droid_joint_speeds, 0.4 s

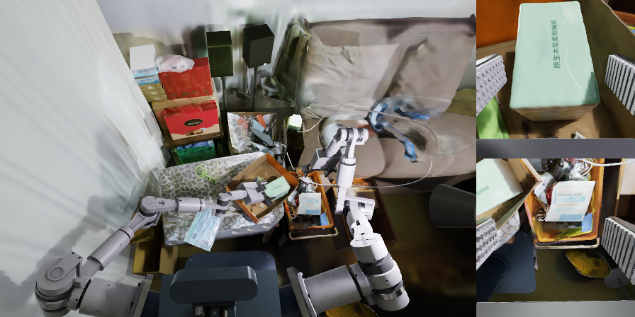R joints -61 81 120 -105 19 141 -3, 449 -409 253, -3 3 -100, 0 -100 -3, 81. L joints 22 109 2 -49 -27 19 -54, 443 -220 104, 31 -69 -65, -92 -39 -3, 78. Camera -20 -42 1331, 47 -2 -88, -4 -100 0

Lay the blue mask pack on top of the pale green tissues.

[0.00, 0.00, 0.00, 0.00, 0.00, 0.00, 0.00, 0.00, -0.18, -0.27, 0.41, -0.81, 0.76, 0.59, -0.54, 0.00]
